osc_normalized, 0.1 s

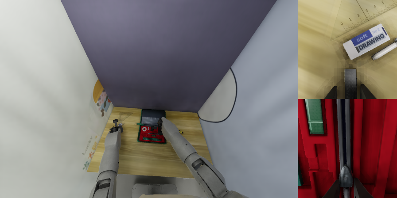R 546 -54 27, -5 0 -100, 99 -9 -5, 14. L 595 381 14, 50 16 -85, 31 -95 0, 22. Base. Camera 157 61 944, 69 1 -73, 1 -100 0

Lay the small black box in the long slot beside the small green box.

[0.007, -0.012, 0.007, -0.007, 0.005, -0.012, 0.68, 0.000, 0.000, 0.000, 0.000, 0.000, 0.000, 0.51, 0.000, 0.000, 0.000]
